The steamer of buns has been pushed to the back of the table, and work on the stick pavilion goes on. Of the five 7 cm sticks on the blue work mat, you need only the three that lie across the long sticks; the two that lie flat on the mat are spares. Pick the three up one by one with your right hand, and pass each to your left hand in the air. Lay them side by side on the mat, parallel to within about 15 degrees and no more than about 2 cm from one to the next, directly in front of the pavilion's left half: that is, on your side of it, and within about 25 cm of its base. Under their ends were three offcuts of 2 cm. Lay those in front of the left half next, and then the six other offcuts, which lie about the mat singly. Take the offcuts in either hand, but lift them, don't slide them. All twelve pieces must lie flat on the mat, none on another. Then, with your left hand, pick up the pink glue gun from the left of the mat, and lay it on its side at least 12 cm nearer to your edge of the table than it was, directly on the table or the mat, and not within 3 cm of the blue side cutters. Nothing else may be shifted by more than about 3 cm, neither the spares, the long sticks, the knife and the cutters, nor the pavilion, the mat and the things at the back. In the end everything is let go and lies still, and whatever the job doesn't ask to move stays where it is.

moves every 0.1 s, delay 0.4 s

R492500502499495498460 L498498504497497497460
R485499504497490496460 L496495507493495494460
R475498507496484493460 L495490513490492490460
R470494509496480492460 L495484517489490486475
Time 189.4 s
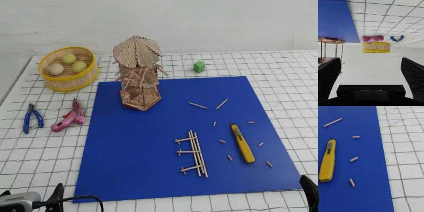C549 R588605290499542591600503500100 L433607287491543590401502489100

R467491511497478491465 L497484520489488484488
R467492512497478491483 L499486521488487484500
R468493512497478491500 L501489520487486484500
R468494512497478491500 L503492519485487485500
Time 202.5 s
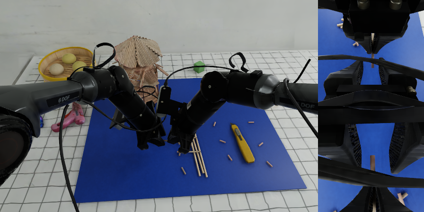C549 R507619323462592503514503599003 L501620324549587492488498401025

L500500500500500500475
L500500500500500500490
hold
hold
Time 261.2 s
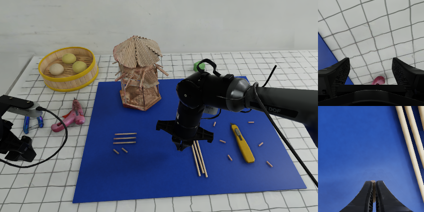C549 R513625322493600499596507474003 L413610310506599511405502530069

hold
R494500501502495499498
R489499501503490498498
R483499501504483498498
R480502500505478496498
R479505500505476495498
R479505501505475495498
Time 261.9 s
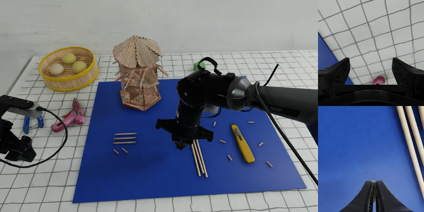C549 R512623322492600500596508475003 L413610310506599511405502530069

R479505502506475496498
R479505502506475496498
R478505502506475497498
R477505502506475497498
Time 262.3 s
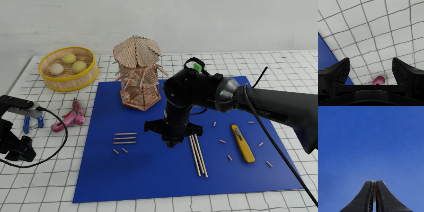C549 R505622322492600504600508496003 L413610310506599511405502530069

R477505501506475497498
R477504501507475498498
R477505501507474498498
R476505502507474499498
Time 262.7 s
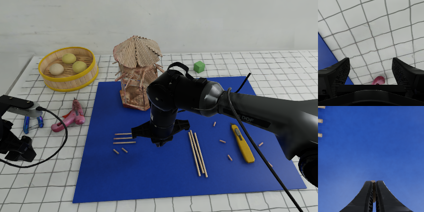C549 R496621323491599510596506526003 L413610310506599511405502530069

R476508503507475500498
R475510503507475500498
R477515504506479501498
R481518503505484501498
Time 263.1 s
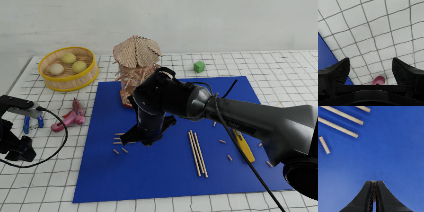C549 R488620322488598513586503551003 L413610310506599511405502530069

R485519503504488502498
R487517503503491502498
R490515502502493501498
R493516500501495500498
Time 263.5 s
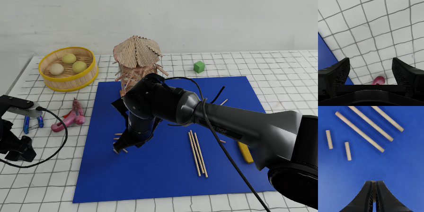C549 R483622323485598515573501568003 L413610310506599511405502530069

R494516500500497501498
R494515500
R495516500
R497515499
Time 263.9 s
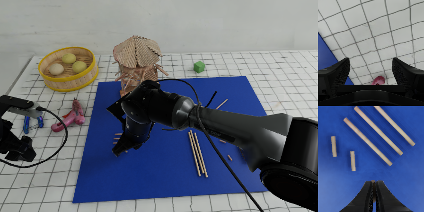C549 R481626324483597516567499574003 L413610310506599511405502530069

R498513499
R498511499
R498510500
R498510500
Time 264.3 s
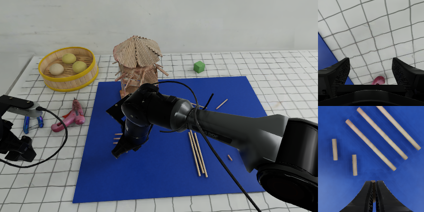C549 R480628324482597516567500574003 L413610310506599511405502530069

R498508500
R499505499
hold
hold
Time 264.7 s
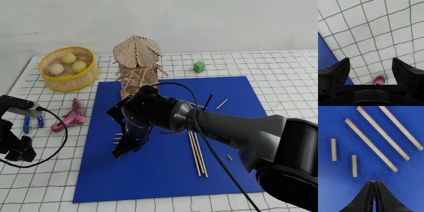C549 R480629324482597516566500575003 L413610310506599511405502530069

hold
hold
R500499500500500500514
R500499500500500500508
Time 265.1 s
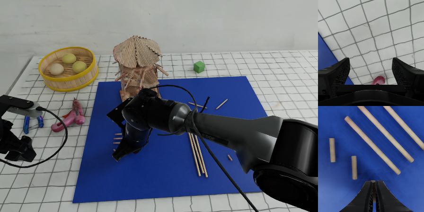C549 R479631324482597516566500575003 L413610310506599511405502530069

hold
hold
hold
hold
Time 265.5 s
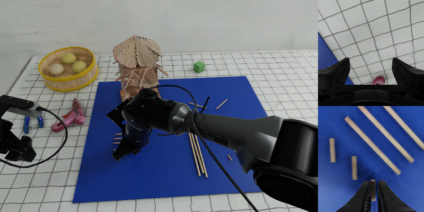C549 R479631324482597516566500575009 L413610310506599511405502530069

hold
R501491500
R502481500
R515476501499498498500
R527473502499497498500
R537479504498496497512
R545488506497497496512
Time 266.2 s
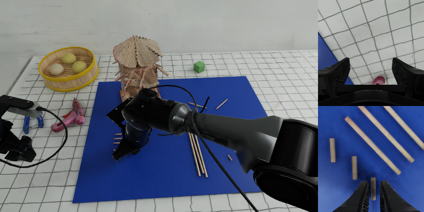C549 R479630324482597516566500575010 L413610310506599511405502530069

R548496506497497495506
R548499505497496495500
R546499506497496496500
R544499507497496497500
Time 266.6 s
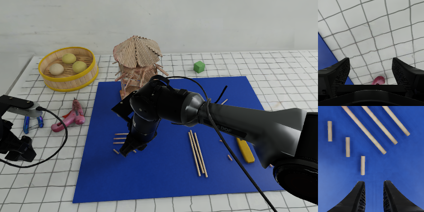C549 R486624323483598513562500578019 L413610310506599511405502530069

R543499508498496497500
R543499507498496497500
R544499507499496497500
R544499507499496497500
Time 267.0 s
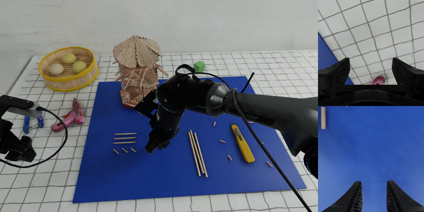C549 R502624324489599508559500581022 L413610310506599511405502530069

R544500507499496497500
R544500507498496497500
R544500507498496497500
R542500506498496497500
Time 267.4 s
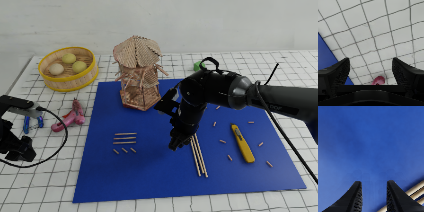C549 R516625326493600504554501584022 L413610310506599511405502530069

R530499503499497498500
R527499502499498498500
R526499502499498497500
R526499503499498497500
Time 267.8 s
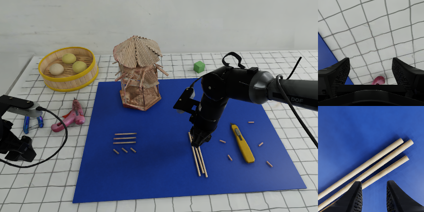C549 R530626328496600501550501587022 L413610310506599511405502530069

R524499502499498497500
R517498501
R516498501
R515498501
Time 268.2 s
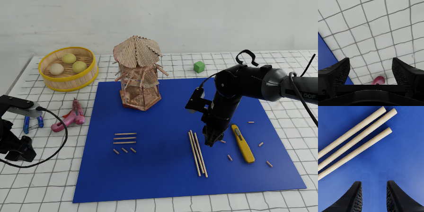C549 R538627328498600499547502588022 L413610310506599511405502530069

R516498502500499498500
R516498502
R516498502
R516498501500499497500
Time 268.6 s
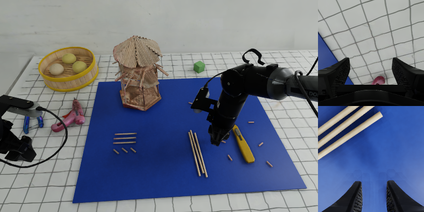C549 R542627329499600498546503589022 L413610310506599511405502530069

R514497501
R511497501
R509497501
R508497500
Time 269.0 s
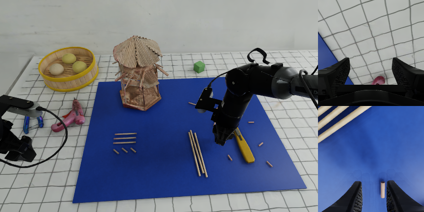C549 R545627329499600497545503589022 L413610310506599511405502530069

R507497500
R506498500
R504499499
R502500498
